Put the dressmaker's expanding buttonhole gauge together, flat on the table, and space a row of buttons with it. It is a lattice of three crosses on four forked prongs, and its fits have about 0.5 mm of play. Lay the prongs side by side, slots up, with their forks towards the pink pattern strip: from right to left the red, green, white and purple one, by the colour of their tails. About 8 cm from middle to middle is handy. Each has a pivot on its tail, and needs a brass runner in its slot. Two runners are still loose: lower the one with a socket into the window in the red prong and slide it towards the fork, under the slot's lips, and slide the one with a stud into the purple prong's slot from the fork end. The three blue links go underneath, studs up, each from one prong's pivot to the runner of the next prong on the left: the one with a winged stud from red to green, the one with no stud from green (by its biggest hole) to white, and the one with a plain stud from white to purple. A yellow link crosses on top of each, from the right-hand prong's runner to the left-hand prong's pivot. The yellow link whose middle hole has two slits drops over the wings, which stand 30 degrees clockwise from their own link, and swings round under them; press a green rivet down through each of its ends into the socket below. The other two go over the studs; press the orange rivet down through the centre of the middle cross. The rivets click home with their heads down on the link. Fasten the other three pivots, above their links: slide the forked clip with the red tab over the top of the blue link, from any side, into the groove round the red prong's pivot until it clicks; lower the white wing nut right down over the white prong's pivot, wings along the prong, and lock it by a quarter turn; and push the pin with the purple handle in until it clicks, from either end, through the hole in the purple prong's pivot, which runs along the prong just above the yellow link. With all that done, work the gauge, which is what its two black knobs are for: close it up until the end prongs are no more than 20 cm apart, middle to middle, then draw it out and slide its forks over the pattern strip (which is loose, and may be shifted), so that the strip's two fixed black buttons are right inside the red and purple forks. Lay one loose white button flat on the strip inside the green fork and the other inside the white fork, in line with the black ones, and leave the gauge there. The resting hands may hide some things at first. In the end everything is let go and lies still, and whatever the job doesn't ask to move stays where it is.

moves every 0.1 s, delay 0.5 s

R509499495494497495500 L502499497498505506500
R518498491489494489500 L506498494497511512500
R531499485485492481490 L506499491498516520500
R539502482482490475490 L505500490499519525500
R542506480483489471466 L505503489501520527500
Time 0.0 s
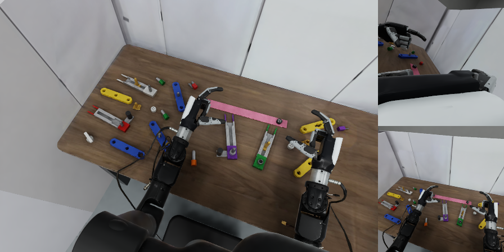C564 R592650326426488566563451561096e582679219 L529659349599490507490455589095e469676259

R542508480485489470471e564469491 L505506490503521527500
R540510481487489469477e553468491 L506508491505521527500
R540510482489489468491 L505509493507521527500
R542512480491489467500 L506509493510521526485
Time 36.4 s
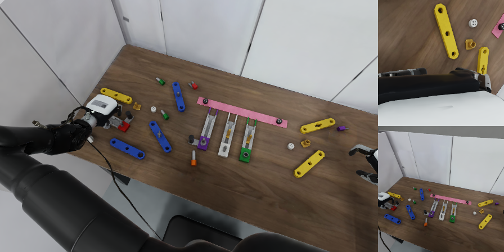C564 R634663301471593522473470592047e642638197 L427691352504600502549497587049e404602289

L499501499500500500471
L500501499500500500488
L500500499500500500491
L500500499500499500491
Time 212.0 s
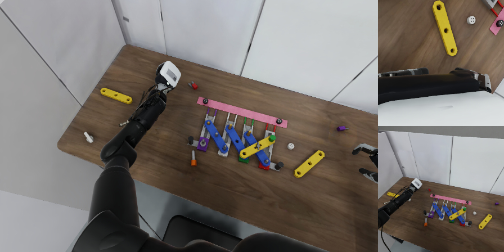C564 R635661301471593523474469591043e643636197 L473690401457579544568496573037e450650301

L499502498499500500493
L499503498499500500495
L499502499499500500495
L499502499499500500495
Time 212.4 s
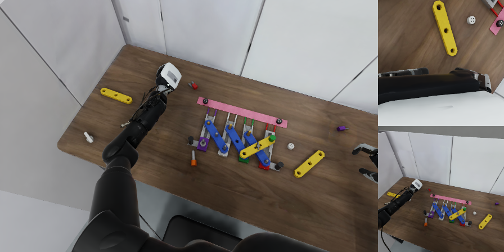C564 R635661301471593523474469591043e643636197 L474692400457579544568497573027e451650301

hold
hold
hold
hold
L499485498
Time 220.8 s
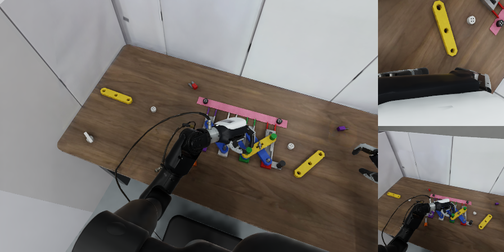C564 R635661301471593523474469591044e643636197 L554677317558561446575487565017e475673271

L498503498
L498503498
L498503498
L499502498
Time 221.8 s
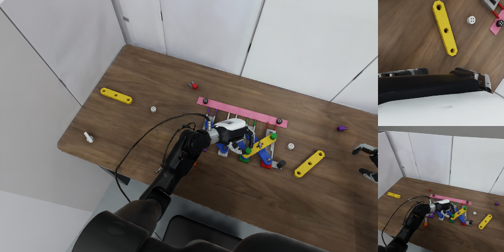C564 R635661301471593523474469591044e643636197 L553680318558561446575487565017e475673270

L500504499499500500490
L499505499
L498506500
L498505500
L499503499
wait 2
L501498500500500500514
L503496500501500499500
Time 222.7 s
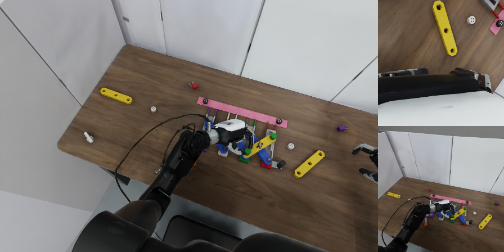C564 R635661301471593523474469591044e643636197 L553681317558561446575488565017e474674270

L502496500501500499531
L501498501500500500525
L501498501500500500515
L501498501500500500506
L501498501500500500505
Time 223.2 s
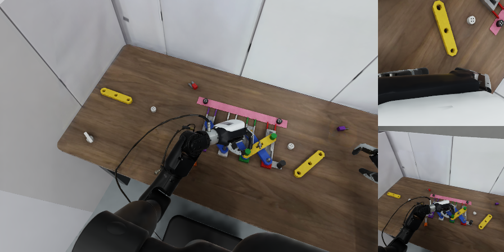C564 R635661301471593523474469591044e643636197 L553681317558561446575488566018e474674270

L501498501
hold
hold
hold
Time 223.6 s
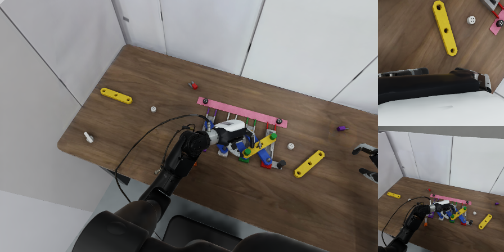C564 R635661301471593523474469591044e643636197 L553681317558561446575488565039e474674270

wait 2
R489500506496494495500 L500496500
R479501512492489490500 L499493501
R476519516492487489500 L499486502
R478536518495488490500 L499482502
R477549517494489491508e495511532 L486482508504499501500
R474551516493488491508e495507534 L473484514507499502500
R474528517494487490505 L452490524511498505500
R474508518495488490500 L439494529513499507500
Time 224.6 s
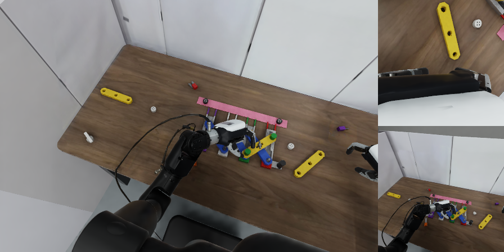C564 R633663302475596516468477592044e644635200 L553680317557561445575488565040e475673270

R485499513498493493500 L432495533514498508500
R494500507500497498500e505488512 L430495535514497508500
R499505502e506486505 L431493534514498508500e437477510
R502507499 L431493533514498508500e437473508
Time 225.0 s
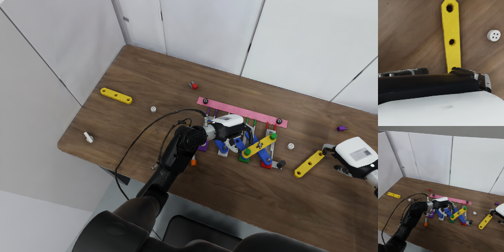C564 R625679308489599504451491586044e643638212 L550674318557562447575486565040e473673273

R502503501 L428495533514498509500
L428495532514498508500
Re504491503 L429494532514497508500
Re505489503 L430494531513497507500
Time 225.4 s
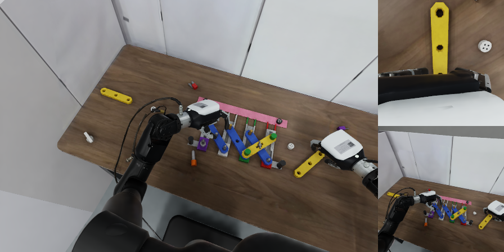C564 R619681313496600500441498581044e643637220 L529670330553574460576479562040e456669278

L431493530513498506500e455465498
L430492531513497506500e450454499
L439497525510497507500
L452500519507498506500
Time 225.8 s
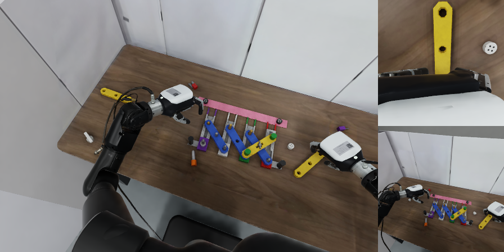C564 R619684313497600498441500581044e645635221 L503666344547586478578472557040e435658281

Re504491502 L473502509503500505500e473457504
Re503492502 L484505502500500505500e487477502
L494499501
L498498501
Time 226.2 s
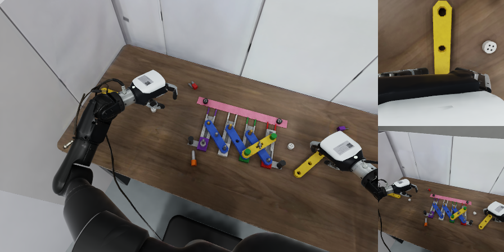C564 R619684313497600498441500581044e645633222 L480662357543590497577465552040e420646282

L499499500
hold
hold
hold
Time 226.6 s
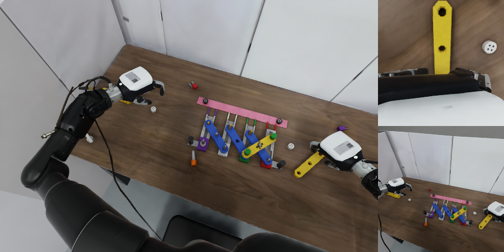C564 R619684313497600498441500581044e646631222 L471663360538592501579467552040e411633282

hold
hold
hold
R499507500
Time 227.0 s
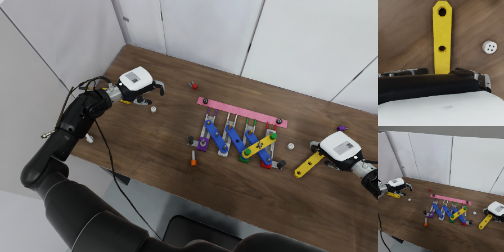C564 R619684313497600498441500581044e646631222 L471663360539592501579466551040e410633282

R498513500
R498516500
R497513499
R499511498
R500510499e500498503
R499509499e501496504
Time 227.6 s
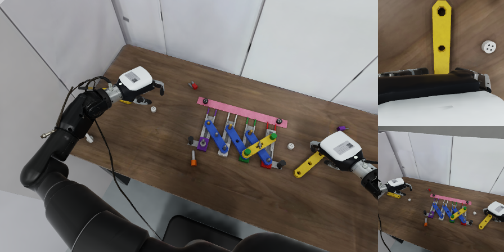C564 R619684313497600499441499581044e646631222 L471663360539592501579466551040e410633282

R499510498
R501507500
R502506501
R501506500
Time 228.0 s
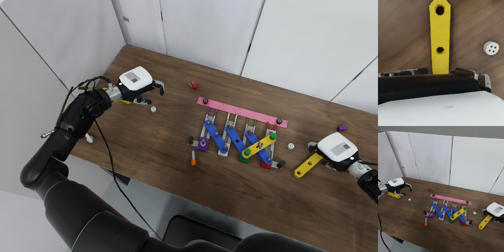C564 R619688314497600499441499581044e645633223 L471663360539592501579466551040e410633282

R499506500
R498505499
R498504499e501498503
R498502500500499499466e501497503
